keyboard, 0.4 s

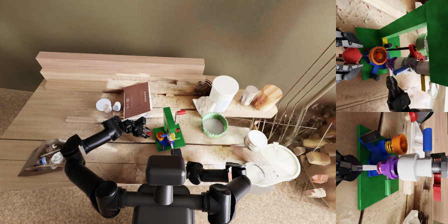R 62 1244 495, -20 48 85, 97 0 23, 0. L -115 1147 584, 70 71 8, 11 0 -99, 35. Camera 1276, 2 83 56, 100 -2 0

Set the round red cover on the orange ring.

R> f3 s7 k1 L> d42 f2 w5 e6 x14
